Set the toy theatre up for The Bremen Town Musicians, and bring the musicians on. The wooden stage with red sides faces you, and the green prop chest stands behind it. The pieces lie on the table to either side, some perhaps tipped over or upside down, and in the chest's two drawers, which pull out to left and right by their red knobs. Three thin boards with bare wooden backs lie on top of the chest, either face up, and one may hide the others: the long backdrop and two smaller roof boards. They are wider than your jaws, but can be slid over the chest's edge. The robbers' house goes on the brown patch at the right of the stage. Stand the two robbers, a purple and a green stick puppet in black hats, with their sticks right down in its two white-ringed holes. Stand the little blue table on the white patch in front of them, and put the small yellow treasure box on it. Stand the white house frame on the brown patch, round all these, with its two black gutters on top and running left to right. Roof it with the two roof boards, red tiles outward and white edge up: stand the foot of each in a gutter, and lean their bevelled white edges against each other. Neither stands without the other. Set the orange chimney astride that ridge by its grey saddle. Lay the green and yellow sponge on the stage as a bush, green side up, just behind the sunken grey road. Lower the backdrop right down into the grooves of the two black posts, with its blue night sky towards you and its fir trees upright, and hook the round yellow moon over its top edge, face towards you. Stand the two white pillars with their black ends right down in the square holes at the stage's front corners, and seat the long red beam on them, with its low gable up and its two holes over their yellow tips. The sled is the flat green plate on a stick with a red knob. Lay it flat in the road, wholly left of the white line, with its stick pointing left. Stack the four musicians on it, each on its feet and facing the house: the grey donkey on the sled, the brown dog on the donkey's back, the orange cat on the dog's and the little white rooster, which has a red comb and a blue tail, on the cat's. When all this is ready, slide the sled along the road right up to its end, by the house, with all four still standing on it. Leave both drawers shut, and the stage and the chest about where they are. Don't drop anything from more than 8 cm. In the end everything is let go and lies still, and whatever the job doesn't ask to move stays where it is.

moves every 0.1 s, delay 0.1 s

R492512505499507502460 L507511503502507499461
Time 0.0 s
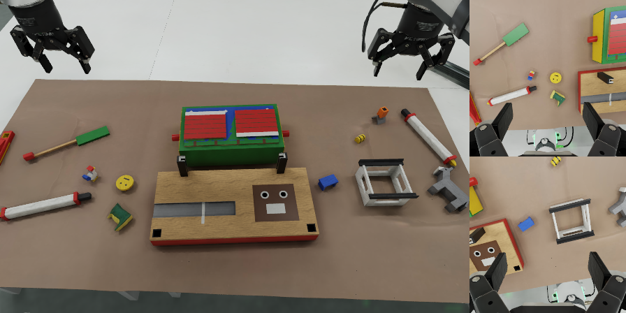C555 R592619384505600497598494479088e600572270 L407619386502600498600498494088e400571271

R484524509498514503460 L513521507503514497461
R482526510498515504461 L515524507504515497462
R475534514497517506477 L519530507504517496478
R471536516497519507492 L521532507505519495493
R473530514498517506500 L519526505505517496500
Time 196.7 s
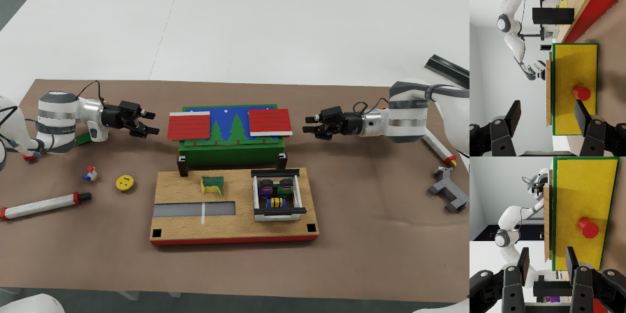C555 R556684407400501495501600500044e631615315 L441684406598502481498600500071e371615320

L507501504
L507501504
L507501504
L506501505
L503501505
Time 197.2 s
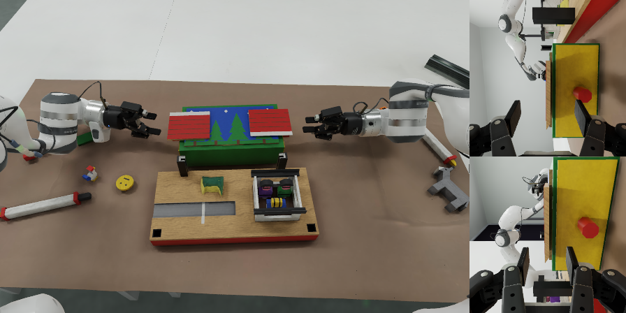C555 R556684407400501495501600500044e631615315 L442684405598501480499600500071e371615321

L500501505
L498500504
L498500502
hold
L500498498
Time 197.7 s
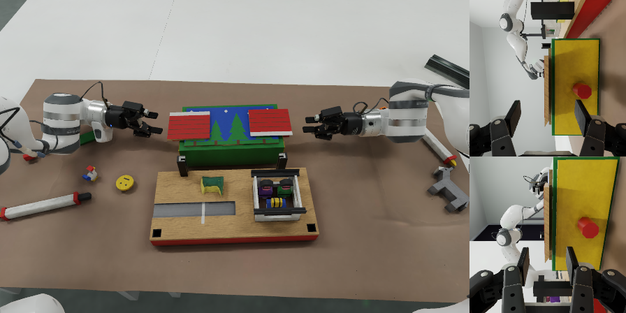C555 R556684407400501495501600500044e631615315 L443685407598500481501600501071e371618322

L501498497
L501499496
L500499496
L500500497
L499500497
L499500498
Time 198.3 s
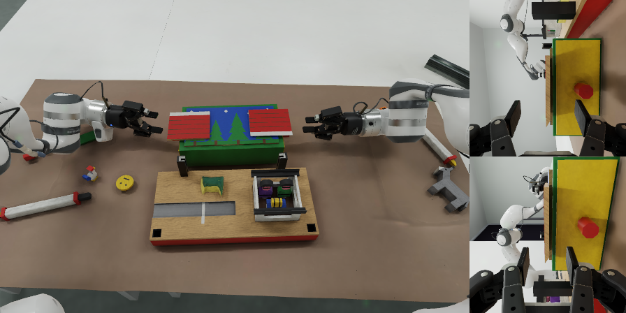C555 R556684407400501495501600500044e631615315 L443684407598499480501600501071e371618322

L499501498
R500500500500500500489 L499501498499500501463
R500500500500500500489 L499501498499500501463
R500500500500500500489 L499501498500500501465
L499501498500500501480
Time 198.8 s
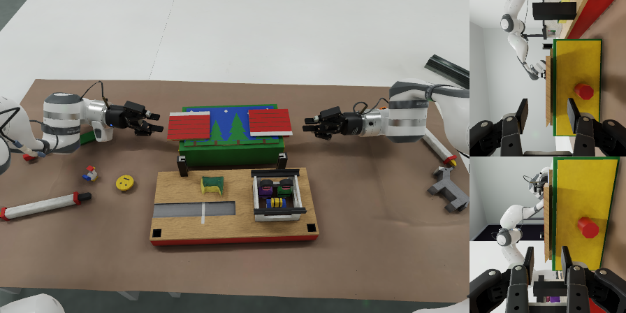C555 R556684407400501495501600500033e631615315 L443684407598499480501600500046e371618322

hold
hold
hold
hold
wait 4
R490500503 L507500498
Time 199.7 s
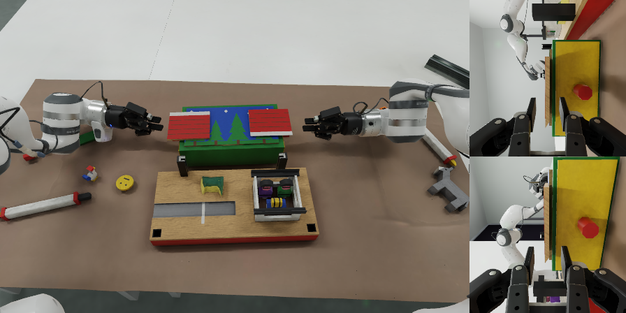C555 R556684407400501495501600500033e631615315 L443684407598500480500600500033e371618322

R480500505 L514500497
R481500505 L514500498
R477502506 L517500499
R477503507 L516501501
R478503508499502501500 L516501503501498500500
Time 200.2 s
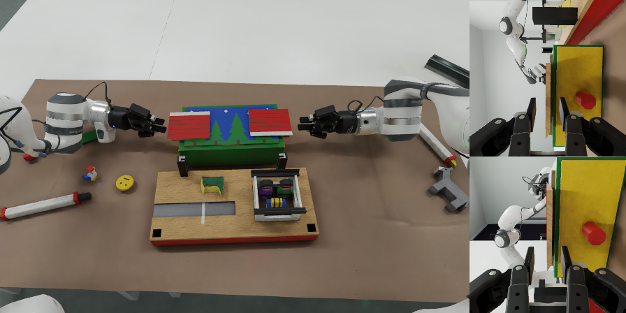C555 R551684408400501494501600500033e630614315 L446684404597500478500600499033e372616322

R483503508 L512500504
R485502508 L511499505501498499500
R486501507499502502500 L510499506501497498500
R486501507499502503500 L510499506501497498500
R485501507499503503500 L511499506501497498500
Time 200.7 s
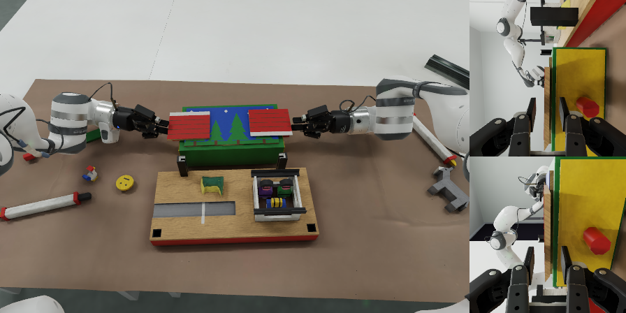C555 R546684408400503493503600500033e628614316 L450685403597501476499600499033e374615322

R485501507499503503500 L511498507502496498500
R485501508499503503500 L512498507502496498500
R487500508500503503500 L510498507502496498500
R490500509500503503500 L508497508502496498500
R492500509500503503500 L506497508501496498500
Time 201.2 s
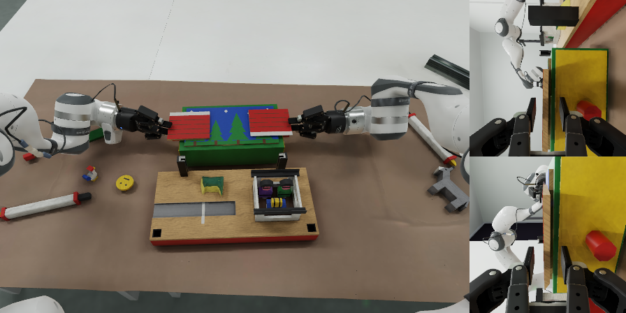C555 R543684408400503493503600500033e626614316 L452685402597502476498600499033e375615322

R494500509500503503500 L505497509501496498500
R495500509500503503500 L504497509501496498500
R495500509500503503500 L504497509501496498500
R495501507500502503500 L504498507501497498500
R497502505 L503499504501498498500
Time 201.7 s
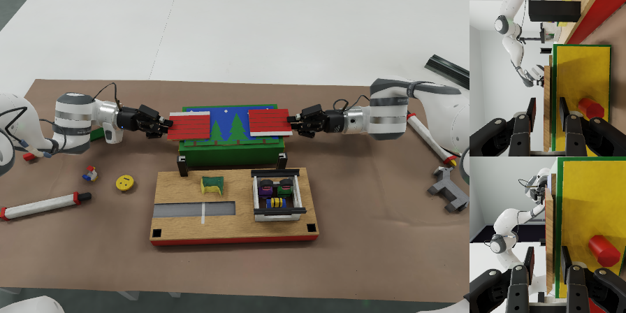C555 R542684409400501495501600499033e626614316 L453685404597501478499600499033e375615322

R499502504 L501499502
R501501504
R502500503
R501498502
hold
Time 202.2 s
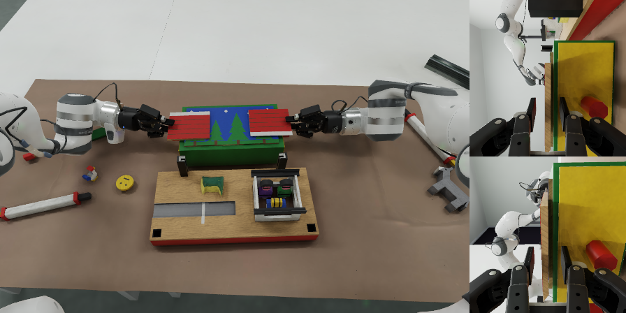C555 R541685410400500496500600499033e625615317 L454684404598500479500600500033e375615322

hold
R500499498
R500500498
R501500498
hold
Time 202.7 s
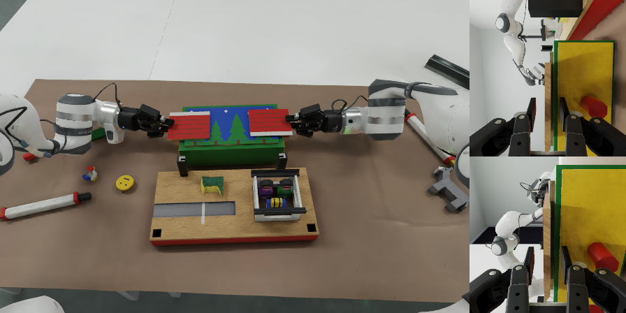C555 R541684410400500496500600500033e625616317 L453684404598500479500600500033e375615322

hold
hold
hold
R500500500500500500467 L501501500500500500468
R500500500500500500467 L500501500500500500467
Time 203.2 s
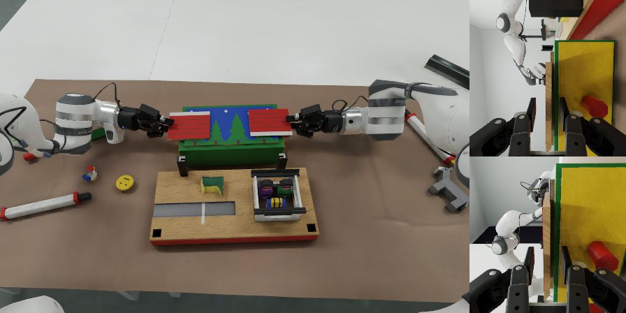C555 R541684410400500495500600500032e625616317 L453684404598500479500600500032e375615322

R500500500500500500468 L500501500500500500469
R500500500500500500483 L500501500500500500485
R500500500500500499492 L500501500500500500493
R500500500500500499492 L500501500500500500493
R500500500500500499492 L500501500500500500493
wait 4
L502486498501500500493
L504472496502500500493
L504469495
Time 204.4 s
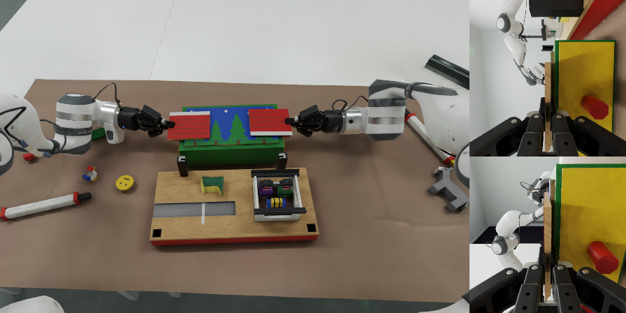C555 R541684410400500495500600500008e625616317 L454683404598500479501600500008e375614321

L511465486507500501493
L518464477510500503493
L524463469514500503493
L521471472511499504493
L521472470512499504493
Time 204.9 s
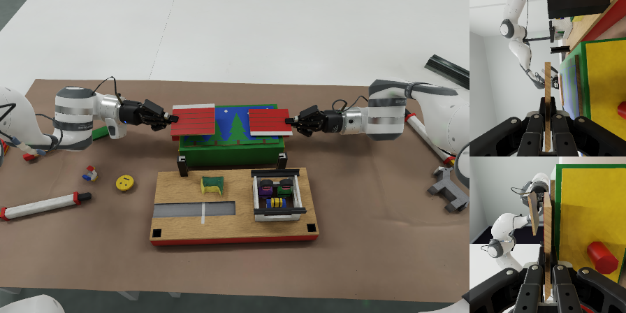C555 R541684410400500495500600500008e625616317 L459673401598500478503599511008e376607317

L521472469513498504493
L523470467515498504493
L518475472511498504493
L520476470512498504493
L521477469514498504493
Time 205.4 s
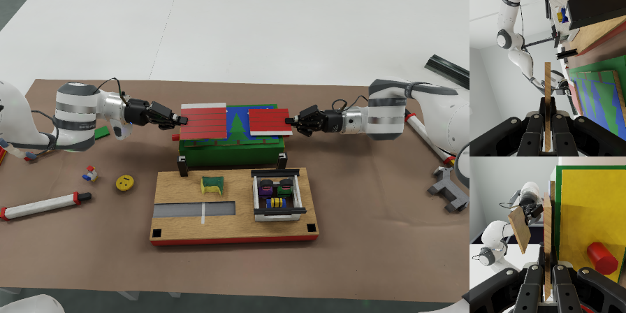C555 R541684410400500496500600500008e625616317 L468664391598504478502596526008e381594309

R500500498 L525477466516498504493
R500500498 L520481472513498504493
R500500498 L522485469513498504493
R500500498 L523488468514498504493
L528490464516498504493
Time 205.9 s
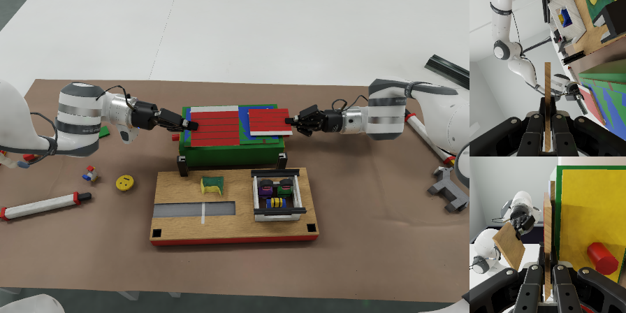C555 R541684410400501496501600500008e625615317 L477659381598508480501591542008e388585299

L522491471513499504493
R500491496498500500492 L524492469513499504493
R500481493496500500492 L525493469514498504493
R500472490495500500492 L530493466516498504493
R501473491496500501492 L525494471513498504493
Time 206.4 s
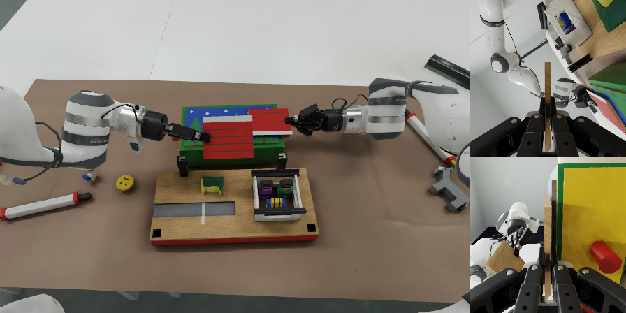C555 R541683410400501495501600498008e625614316 L486658370598512482501583556008e394579290

R502475484492501501492 L527494469514499504493
R504478477487502502492 L527493469515499504493
R505480471484502502492 L531492466517499504493
R505483476486503503492 L525492472514499504493
R505481476486503504492 L526492470515499504493
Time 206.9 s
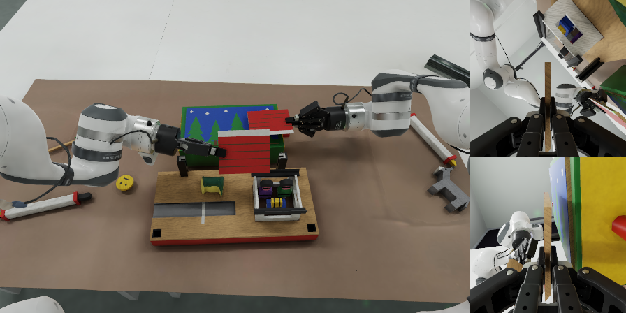C555 R540677404400505493506599487008e624606312 L497659359597516484500573569008e401574281

R504480475485504504492 L527490469516499503493
R503478473483504504492 L531490467517499503493
R503480478486504504492 L525490472514499503493
R503479477486504504492 L526490470515499503493
R503478476485504504492 L527489470516499503493
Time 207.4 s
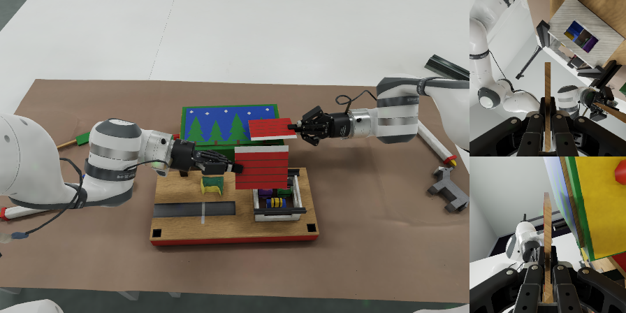C555 R541675395400504493506595470008e624599306 L507660348597519487499561579008e408572270

R503477474483504504492 L531489467518499502493
R503480479486503504492 L525489472514499502493
R503477474483504503492 L522499475512499502493
R503475468479504503492 L518508479511499502493
R503472461475504503492 L513506487509499501493
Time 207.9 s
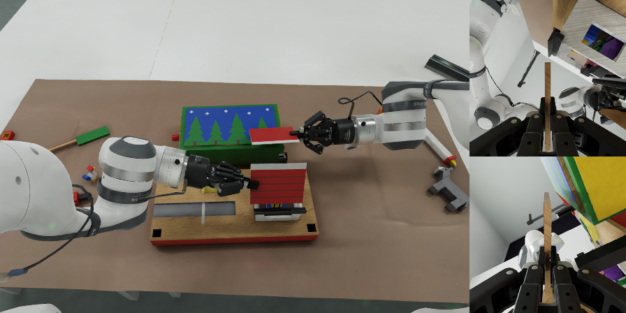C555 R541671385400504492507587452008e622591300 L516662338597523491497548588008e413571260

R504470455473504502492 L509500492506500500493
R504470454472505501492 L506492498504500499493
R504470455473505501492 L506487501503500498493
R503476467481505501492 L506487502
R502478472483505501492 L506487502
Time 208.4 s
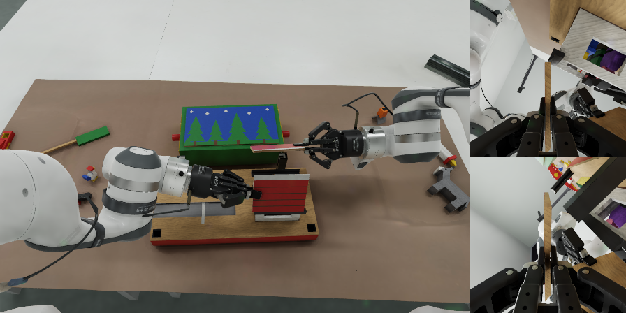C555 R541664369400503492508566425008e617582289 L517665335596525492496543590008e414571259

R501479476485504502492 L505488501
R501479479485504503492 L504489501
R501480483487504503492 L503491501
R501486488490505504492 L501494500
R501490492493505504492 L499497500
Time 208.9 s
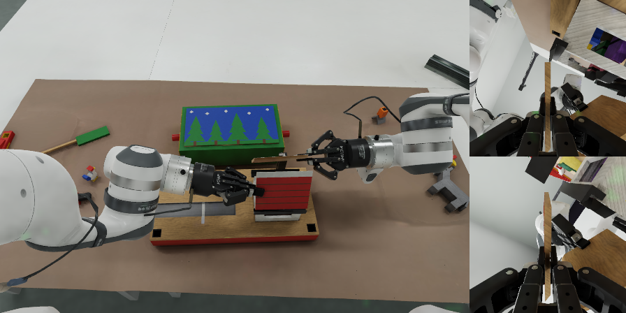C555 R541661359400504492509550414008e612576280 L519663335597523492497542591008e413571259

R501493495495504504492
R501494497495504505492
R501494499496504505492 L499501498
R501494500496504505492 L499502498
R501493501496504505492 L499502498
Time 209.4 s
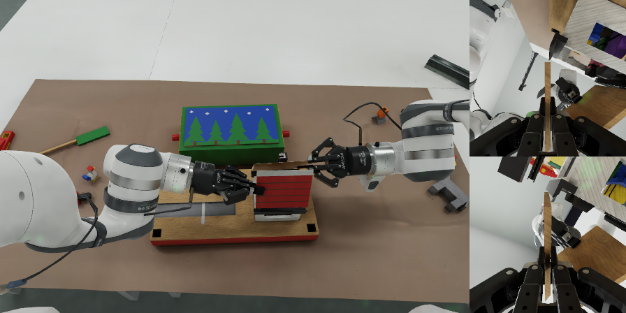C555 R541664355400504492509544411008e610575278 L519662336597524493497541591008e414571258

R501491503497504505492 L499502498
R501490505499504505492 L499501498
R501489506500504505492
R501488507500504505492
R501488507500504505492
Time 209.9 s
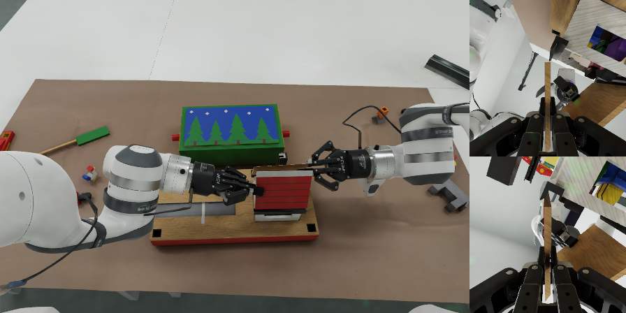C555 R541665353400504492509542410008e610575278 L519662335597524493497542591008e414571258

R501488507500504505492
R501490506500503504492
R500493503500502503492
R499496501
R499498500
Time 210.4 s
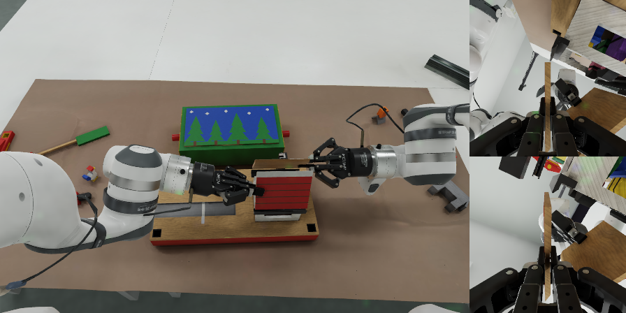C555 R542662355400500496504542409008e611575277 L519662335597524492497542591008e414571258

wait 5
R500504497501499500492 L500504504499500499493
R501507495 L499507507
R501508494 L499508508
R501510494503499500492 L500510508498500498493
R501512495504499500492 L500512509497500498493
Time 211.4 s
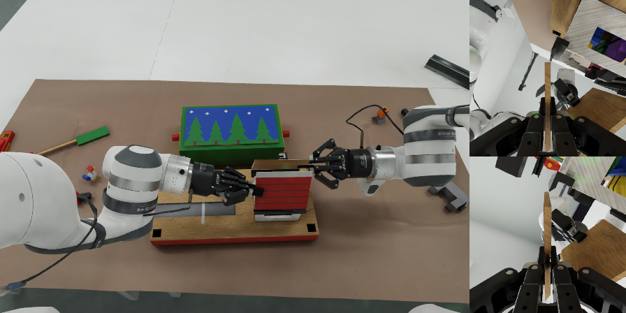C555 R542662355400499496504541409008e611575277 L518662335597524493497542591008e414571258

R501511497504499500492 L501513509497501498493
R501513498504499500492 L501515509497501498493
R501515499504499500492 L502516509497501498493
R502515500504499500492 L502515509497501498493
R502514501 L503512509
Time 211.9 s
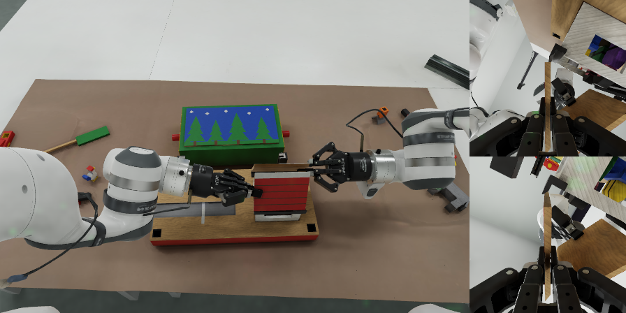C555 R542664353400499496503545411008e611575277 L518665335597523492496546589008e413571261

R501512501 L503510509
R501512502 L503508509
R501511502 L503507509
R501510501 L503506509
R501507501 L503507508
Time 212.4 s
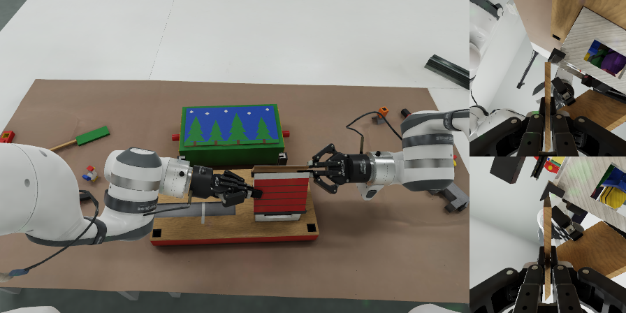C555 R542665353400500497503546411008e611575278 L518666336597522492496547588008e412571263

R501504501 L502507506
R501501502 L502507503
R500499502 L501505500
R499498501 L501503498
R499498500 L500501497
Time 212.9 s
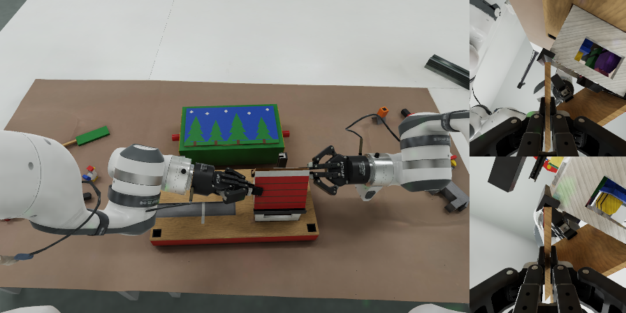C555 R542667353400499495504547412008e613577281 L519667338597521491498546589008e411572269

R499499499 L500499497
R499499499 L500499497
L500499497
L500499498
L499499498
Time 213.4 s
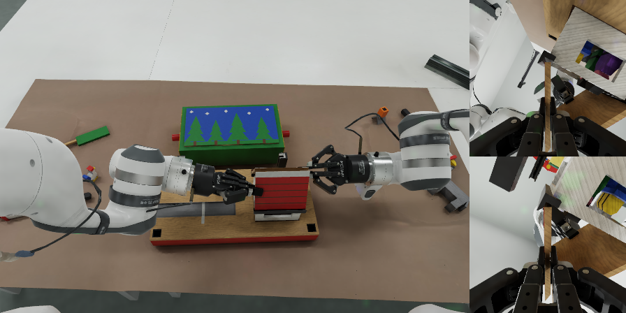C555 R542667354400499495504547412008e613577281 L519668338597520491498547588008e410572270

L499499499
L499499499
L499499499
L499498499
L499499499
L499499498
L499500498
L499501498
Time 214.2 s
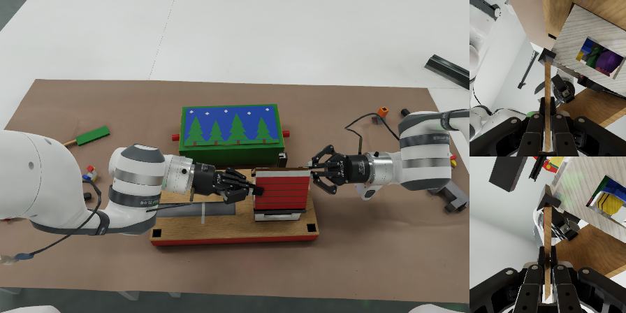C555 R542667354400499495504547412008e613577281 L519667338597521491498546589008e411572269

L499502498
L499502499
R500501498
R500502498501500500492 L500501500498500499493
R500503498502499500492 L500501500
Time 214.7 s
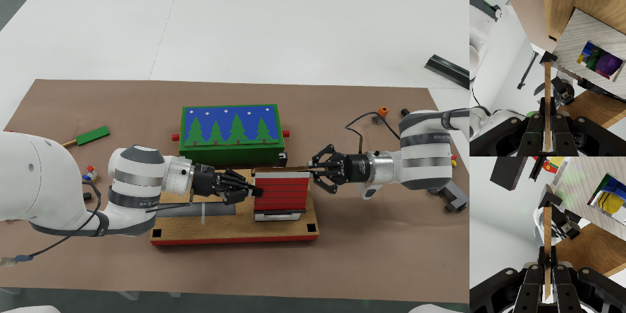C555 R542667354400500495504547412008e613576280 L518668338597522491498547588008e411572268

R500504498503499500492 L500502500497500499493
R500504498504499500492 L500502500496500498493
R500505498505499501492 L500503501496500498493
R500505498505500501492 L500503501496500498493
R501504499505500501492 L500503501496500498493
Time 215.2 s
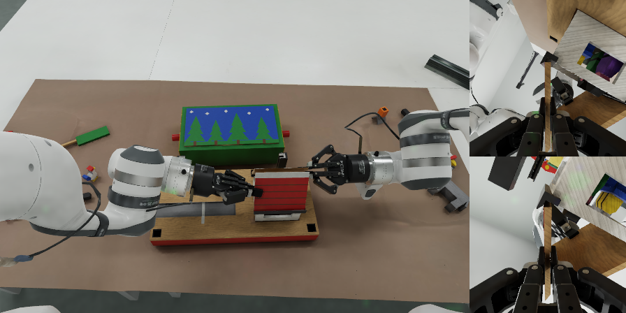C555 R542667353400500494505547412008e613576280 L518668337597522491497549587008e411572268

R501505499505500501492 L500503501496500498493
R501505498506500501492 L500503502496500498493
R501505499505500501492 L501503502497501497493
R501504499504500501492 L501503501498501497493
R500504500 L501503501498501497493
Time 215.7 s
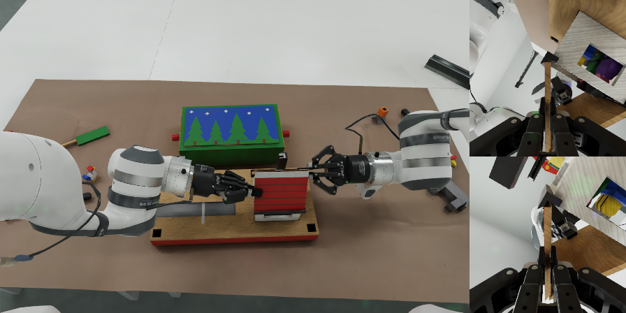C555 R542667353400500494505551414008e613576280 L518668338597521491496552585008e411572269

R500503500 L501502501
R500502501 L502501501
R500502501 L502501501
hold
hold
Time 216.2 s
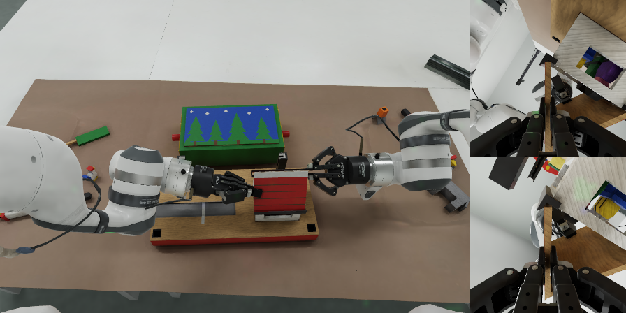C555 R542668353400500494505553415008e613576281 L518669338598519490498554584008e410572272

hold
hold
hold
R499500501499500500518 L501500500501500501518
R499500501499500500518 L501500500501500501518
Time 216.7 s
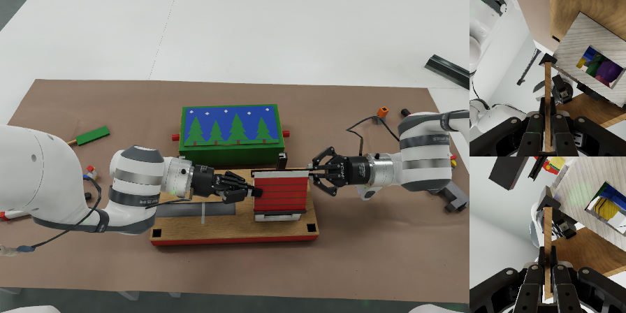C555 R542668353400500494505553415008e613577281 L518669338598519490499553584008e410573272

R499500501499500500518 L500500500500500501518
R499500501499500500508 L500500501500499501507
hold
R500499501 L500499502
R500498502 L500499502
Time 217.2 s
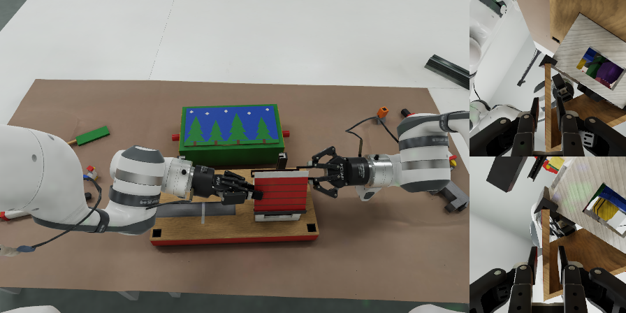C555 R542669352400499494504552415026e614577282 L518669338598519489499553585026e410573272

R500498501 L500498501
R499498501
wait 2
R508499500 L492497500
R515499500500500499500 L484496500498499499500
R515499500 L484496500
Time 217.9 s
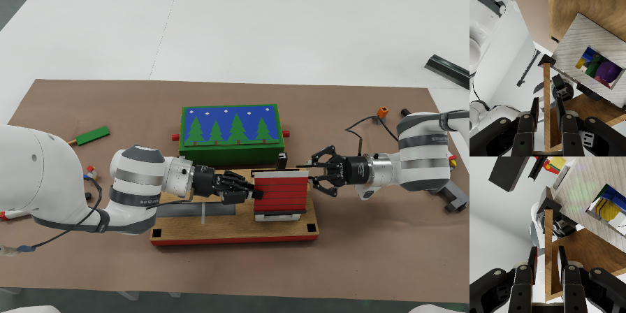C555 R542668353400499494505553415026e614577282 L518669338598519490498553585026e410573272

R518499500 L479495500
R519497500 L477494497
R519497499 L477494495
R518496498 L477494493
R516495498 L478495492
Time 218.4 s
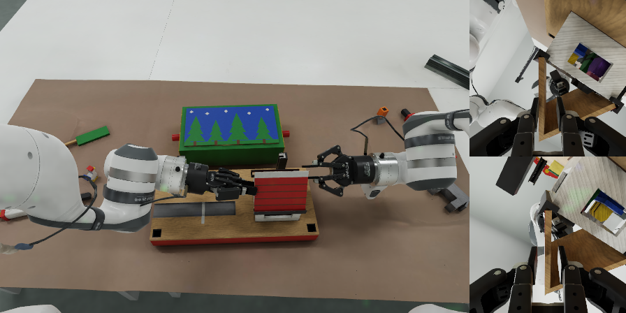C555 R546669354400502494506553416026e615577281 L515668340598518492498554584026e409572272

R515494498 L479495492
R514494498 L480495492
R514494498 L480495492
R512495497 L483496491
R510495497 L486496491
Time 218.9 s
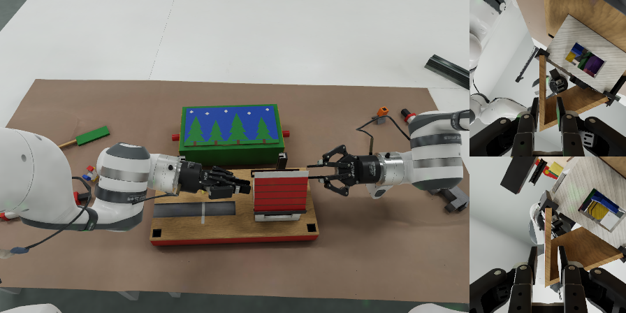C555 R550669354400502495506554416026e615577281 L511668341598518492497554584026e409572270

R508495497 L488497491
R507495497 L489497491
R506495497 L490497491
R506496498 L490497491
R504497499 L491497493
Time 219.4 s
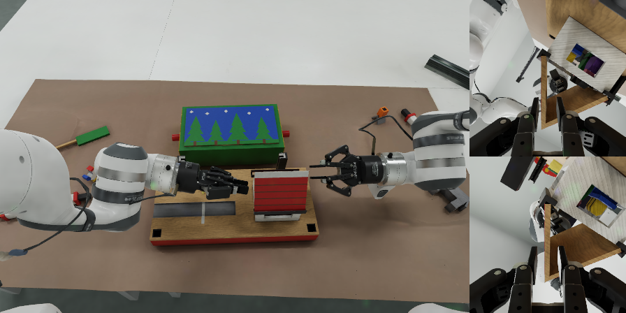C555 R551669353400501494505553415026e616577281 L509667340598518491498554584026e409572268

R502499500 L493498495
L497499497
hold
hold
L502500501
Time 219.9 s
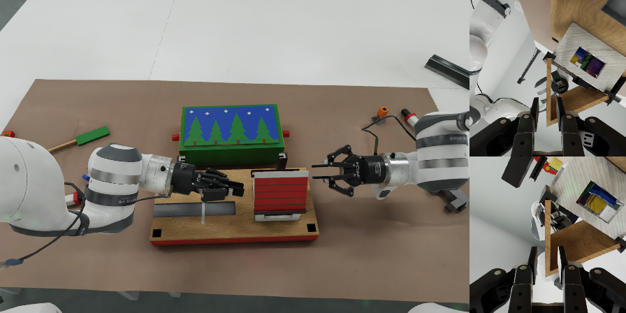C555 R552668353400500494505553415026e616577281 L507667338598519490498554584026e410571265

L502501501
L502501501
L502501501
L502501501
L502501501
L502501501
L502501501
R500504514507500500500 L493501512502502506540
R501508528515500501500 L484502523504504513540
R502510531516500501500 L482500529504503514540
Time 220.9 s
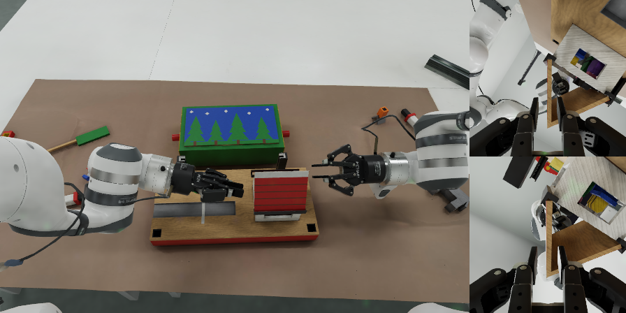C555 R552668354400500494505554416026e617578282 L506667338597521488498553585033e410571264

R502516539520500502500 L477498538505502516531
R503519543522501502500 L475498540506503518519
R502518538520501502500 L479500534506503516507
R503518541521501502500 L478499536506503517500
R503518544523500502500 L477500538507503518500
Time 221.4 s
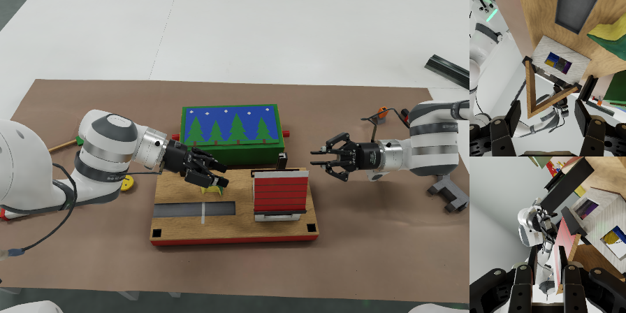C555 R553671367400500494504571430026e623584290 L497667349589542485493547588071e409571265

R503516538520500501500 L481501534505502515500
R503516542521500501500 L480499537506503516500
R503517544523501501500 L478501539506504517500
R503514538520501501500 L482501536505503514500
R503515541521501501500 L481499539505503514500
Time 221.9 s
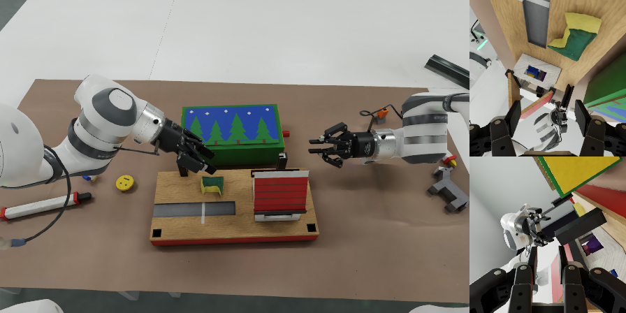C555 R555676381400500494503586449026e628593300 L488668359576563484489537592071e408571267

R503516544523501501500 L479500541506503515500
R503514539521501501500 L483500536505503513500
R503514543522501501500 L482499539506503514500
R503515545523501501500 L481499540506504516500
R503513540520501501500 L484499536506503513500
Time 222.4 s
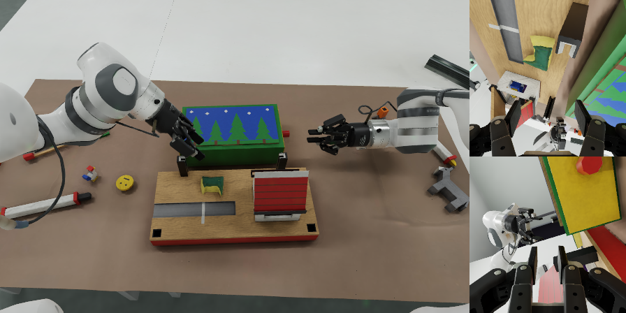C555 R557680394400499494501596470026e631604307 L479669370559579485487528595071e405572274

R502514543521500501500 L485499538506503513500
R503514546523500501500 L484502539506504515500
R502512542521501501500 L487503535505504513500
R501508531515501501500 L488505538506504514500
R500504519509501501500 L486508539506505516500
